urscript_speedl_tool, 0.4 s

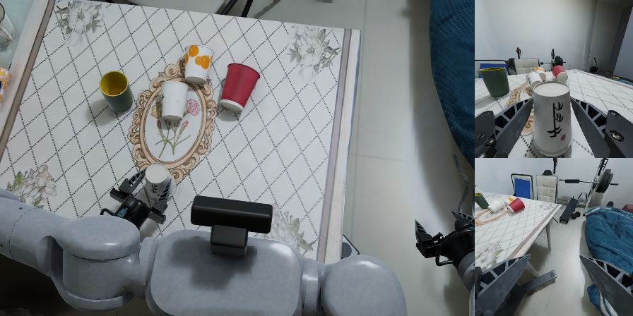R 421 1207 348, -18 61 77, 97 0 23, 82. L -188 1315 481, 46 13 88, 88 1 -47, 60. Camera 1388, 0 93 37, 100 0 0

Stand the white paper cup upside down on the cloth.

speedl(in_tool([0.000, 0.000, 0.000, 0.00, 0.00, 0.00]), a=5) # right
rq_move(2) # right
speedl(in_tool([-0.011, 0.004, 0.002, 0.01, 0.07, 0.01]), a=5) # left
rq_move(85) # left
